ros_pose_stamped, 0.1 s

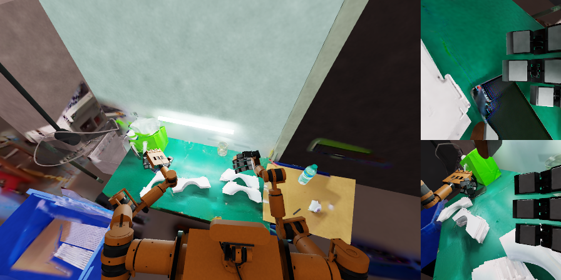R 606 -54 218, -16 99 -3, 9 5 100, 49, tips -132 -51 134, -148 -106 132, -126 -135 130, -103 -161 117. L 619 516 25, -34 16 -93, 9 99 13, 36, tips -130 55 133, -160 128 115, -101 123 123, -78 149 112. Camera -74 73 1258, 63 4 -78, 8 -100 1
right_pose: {position: {x: 0.6058, y: -0.0537, z: 0.2179}, orientation: {x: 0.024, y: -0.717, z: -0.691, w: 0.089}}
right_gripper: {position: 0.0491}
right_thumb: {thumb_x: -0.1321, thumb_y: -0.0506, thumb_z: 0.1335}
right_index: {index_x: -0.1478, index_y: -0.1065, index_z: 0.1319}
right_middle: {middle_x: -0.1256, middle_y: -0.1353, middle_z: 0.1301}
right_ring: {ring_x: -0.1034, ring_y: -0.1615, ring_z: 0.1175}
left_pose: {position: {x: 0.6186, y: 0.5164, z: 0.0249}, orientation: {x: -0.031, y: -0.981, z: -0.074, w: 0.174}}
left_gripper: {position: 0.0359}
left_thumb: {thumb_x: -0.1299, thumb_y: 0.0554, thumb_z: 0.1331}
left_index: {index_x: -0.1595, index_y: 0.1276, index_z: 0.1147}
left_middle: {middle_x: -0.1006, middle_y: 0.1234, middle_z: 0.1229}
left_ring: {ring_x: -0.0778, ring_y: 0.1488, ring_z: 0.1121}

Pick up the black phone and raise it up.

right_pose: {position: {x: 0.6057, y: -0.0536, z: 0.2178}, orientation: {x: 0.024, y: -0.717, z: -0.691, w: 0.089}}
right_gripper: {position: 0.0487}
right_thumb: {thumb_x: -0.1320, thumb_y: -0.0506, thumb_z: 0.1335}
right_index: {index_x: -0.1473, index_y: -0.1061, index_z: 0.1319}
right_middle: {middle_x: -0.1257, middle_y: -0.1353, middle_z: 0.1301}
right_ring: {ring_x: -0.1029, ring_y: -0.1610, ring_z: 0.1175}
left_pose: {position: {x: 0.6185, y: 0.5164, z: 0.0249}, orientation: {x: -0.031, y: -0.981, z: -0.074, w: 0.175}}
left_gripper: {position: 0.0339}
left_thumb: {thumb_x: -0.1299, thumb_y: 0.0546, thumb_z: 0.1337}
